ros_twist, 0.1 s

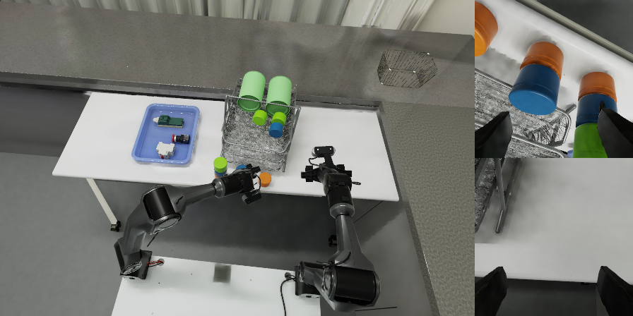R 328 -317 208, 63 -8 -77, 5 -99 15, 73. L 326 -27 113, 52 10 -85, -46 87 -18, 73. Camera -142 -44 1011, 52 3 -85, 9 -100 2

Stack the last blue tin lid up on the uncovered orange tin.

right_twist: {linear: {x: 0.129, y: 0.235, z: 0.044}, angular: {x: -0.02, y: -0.21, z: -0.12}}
right_gripper: {position: 0.073}
left_twist: {linear: {x: -0.023, y: 0.212, z: 0.089}, angular: {x: -1.22, y: 0.24, z: 1.43}}
left_gripper: {position: 0.074}
